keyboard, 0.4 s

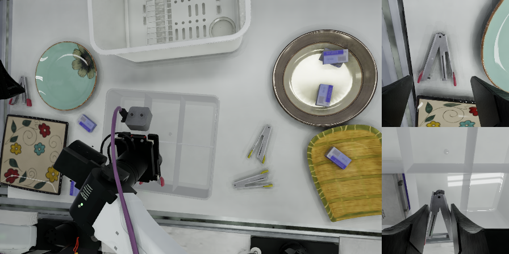R -220 611 -60, 5 93 37, 100 -3 -7, 30. L -665 646 121, 0 93 37, 100 0 -1, 80. Camera 707, -20 98 2, 98 20 0

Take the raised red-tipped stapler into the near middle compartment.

R> a1 f7 x13 L> f7 k1 e1
